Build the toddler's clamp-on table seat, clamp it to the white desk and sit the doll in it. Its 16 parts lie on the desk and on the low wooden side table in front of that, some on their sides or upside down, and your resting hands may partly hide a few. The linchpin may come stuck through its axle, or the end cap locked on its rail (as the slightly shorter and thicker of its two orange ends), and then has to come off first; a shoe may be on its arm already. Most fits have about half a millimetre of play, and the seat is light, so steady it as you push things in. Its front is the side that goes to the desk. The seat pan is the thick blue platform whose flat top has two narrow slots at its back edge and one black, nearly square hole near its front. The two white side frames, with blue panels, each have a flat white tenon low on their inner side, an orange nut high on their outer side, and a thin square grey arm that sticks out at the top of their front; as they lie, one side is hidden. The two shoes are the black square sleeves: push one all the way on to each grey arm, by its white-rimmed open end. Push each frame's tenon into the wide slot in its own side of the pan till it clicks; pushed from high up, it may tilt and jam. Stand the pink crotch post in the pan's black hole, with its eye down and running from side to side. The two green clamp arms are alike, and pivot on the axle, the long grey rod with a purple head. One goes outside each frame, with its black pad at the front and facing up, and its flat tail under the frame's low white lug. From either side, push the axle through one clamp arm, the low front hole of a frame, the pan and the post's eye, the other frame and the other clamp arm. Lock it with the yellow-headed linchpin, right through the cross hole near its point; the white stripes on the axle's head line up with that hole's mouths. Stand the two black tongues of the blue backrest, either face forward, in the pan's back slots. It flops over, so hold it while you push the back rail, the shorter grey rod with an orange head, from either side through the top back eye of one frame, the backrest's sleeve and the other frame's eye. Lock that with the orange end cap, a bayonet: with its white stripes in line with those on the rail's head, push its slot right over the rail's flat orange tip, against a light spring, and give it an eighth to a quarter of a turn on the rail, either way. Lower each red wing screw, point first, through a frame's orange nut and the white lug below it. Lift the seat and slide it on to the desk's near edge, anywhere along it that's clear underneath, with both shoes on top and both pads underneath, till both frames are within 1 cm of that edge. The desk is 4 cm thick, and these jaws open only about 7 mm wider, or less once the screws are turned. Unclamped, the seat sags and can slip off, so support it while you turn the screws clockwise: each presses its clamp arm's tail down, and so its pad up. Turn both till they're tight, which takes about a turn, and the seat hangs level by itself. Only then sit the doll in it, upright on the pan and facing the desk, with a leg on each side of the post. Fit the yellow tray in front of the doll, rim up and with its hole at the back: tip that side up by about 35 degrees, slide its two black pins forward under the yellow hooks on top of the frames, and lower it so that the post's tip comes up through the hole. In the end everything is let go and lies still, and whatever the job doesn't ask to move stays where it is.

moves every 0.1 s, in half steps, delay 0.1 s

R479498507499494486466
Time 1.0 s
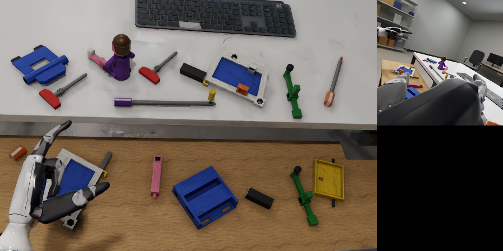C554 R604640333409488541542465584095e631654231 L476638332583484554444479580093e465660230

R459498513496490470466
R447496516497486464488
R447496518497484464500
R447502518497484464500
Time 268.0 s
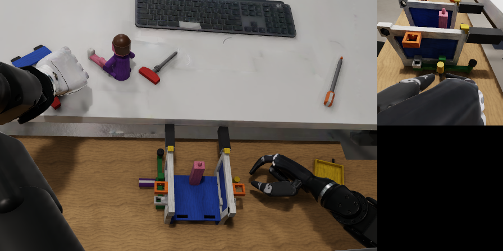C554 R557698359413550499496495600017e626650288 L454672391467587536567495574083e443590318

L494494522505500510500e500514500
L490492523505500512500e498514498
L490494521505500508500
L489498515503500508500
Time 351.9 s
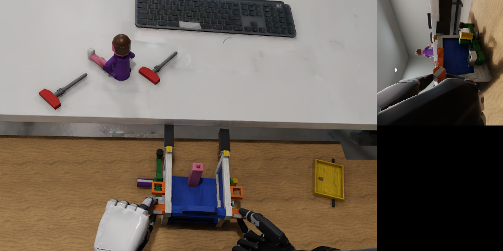C554 R545689335450500586499600500017e607666252 L505688335553549570498419558018e456660245

R502504500518500499490 L500500500474500500490
R498502496522500502490 L498498498470500500490
R498502494522500500490 L498498496472502500490
R498502494520500499490e513496489 L498498496472500500490
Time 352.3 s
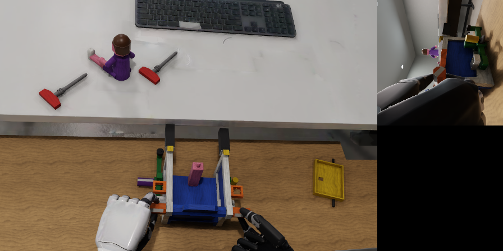C554 R546688335450489586500599513017e608665250 L505688335553560560498430571018e454658244

R496504494520500501490e513496493 L498498498472500502490e499498488
R494504494522498500490 L500496500472502500490e507502488
R496502496522498500490 L500496500472500498490
R498504494522498500490 L502494500472500498490
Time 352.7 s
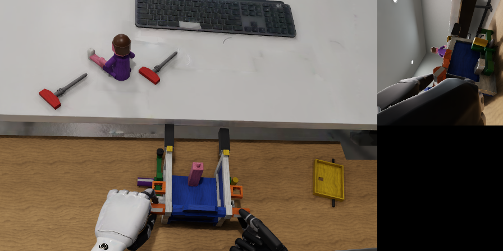C554 R545688335450475583500596528017e609665248 L505688335552572546499447585018e453658243

R498504496522498500490 L502494500470500498490
R496504496520500501490 L502496500470502500490e518510507
R496502496520500501490 L502496502472502500490e525514508
R496500496522500500490 L504496502472498498490
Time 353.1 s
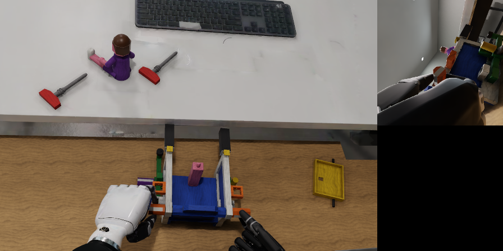C554 R546688335450462578500590544017e609665247 L505688334553580528500467594018e453658245

R496500498522498500490 L502496502472498498490
R496500498512500501490 L496498502484500499490e519510511
R494500498 L490498503e525512492
R492500497 L490502501
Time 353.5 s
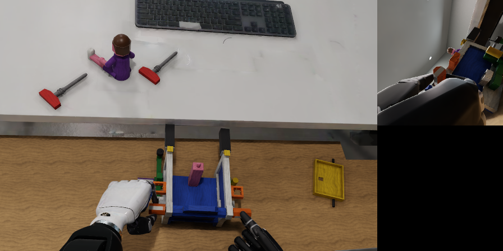C554 R546688335450454573500585553017e608665246 L505687335553583516500481598018e456660247

R494500498 L488502499
R496498498 L492502499e515506493
L494502502e517506493
L496502502
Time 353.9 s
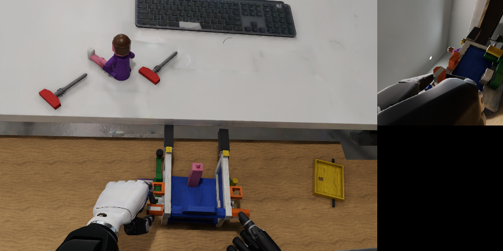C554 R545688335450454573500585553017e608665246 L504687334553583516500481598018e459661246

L496500502
L496500502
L496500502
L496500502
L496500502
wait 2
R500500500500500500514 L498500502500500500514
R500500500500500500510 L498500502500500500511
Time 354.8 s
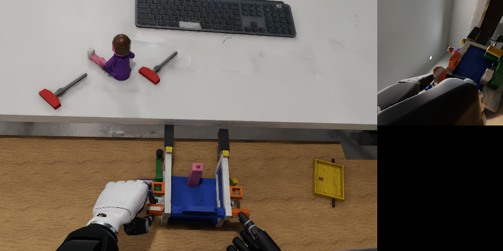C554 R545688335450454573500584554017e608665246 L504687334554583516500481598018e460661245

R500500500500500500505 L498500500500500500506
hold
hold
hold
R504502500500500500508 L500498500500500500509
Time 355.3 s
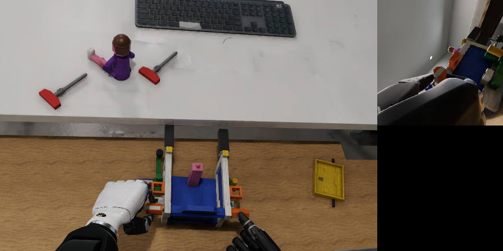C554 R545688335450453573499584554018e608665246 L503687334554583516499481598019e460661245

R506504498500500500508 L498496500500500500509
R511510487500500500505 L492484497500500500505
R518518477 L486476493e521508489
R517518481 L490482495e531512488
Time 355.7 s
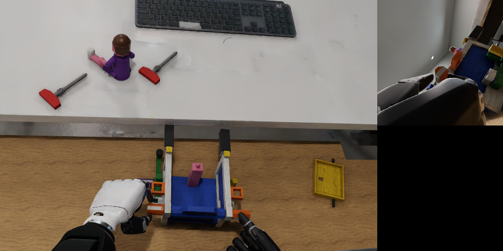C554 R545688334450452572498584555021e608665246 L502686334553583516500481598024e459661245

R515516481 L496484496
R513512483 L496484494
R513514483 L494484496
R513514485e497498480 L494488496e518506495
